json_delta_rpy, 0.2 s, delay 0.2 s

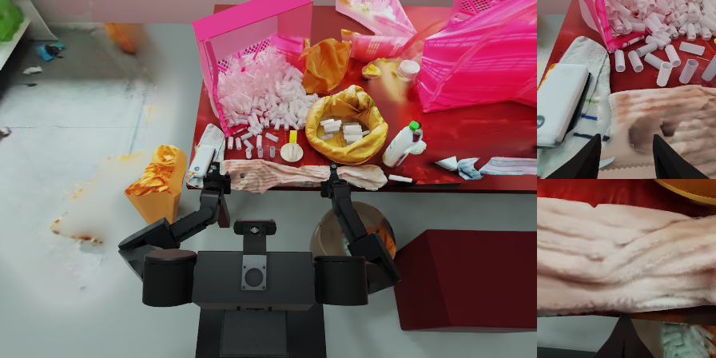R 473 -281 27, 59 5 -81, 9 -100 0, 0. L 465 160 129, 88 -8 -47, -9 -100 0, 40. Camera -144 -30 1198, 48 0 -88, 2 -100 0

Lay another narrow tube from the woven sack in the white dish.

{"right": {"position": {"x": 3.6, "y": 3.3, "z": 0.5}}}
